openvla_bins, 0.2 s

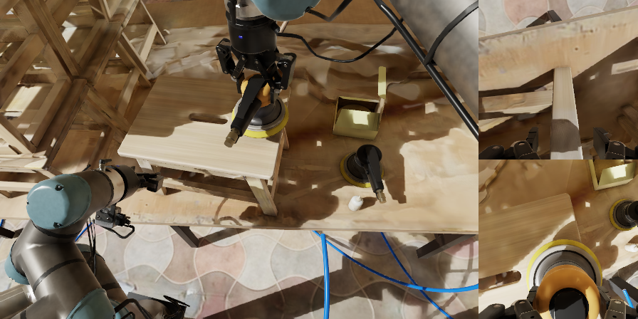R 36 -132 543, 11 53 84, 88 34 -34, 67. L -243 36 710, 9 -9 99, -97 -23 7, 65. Camera 761, -11 -53 -84

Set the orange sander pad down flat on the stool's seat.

122 128 134 128 128 128 78 128 128 128 128 128 128 191
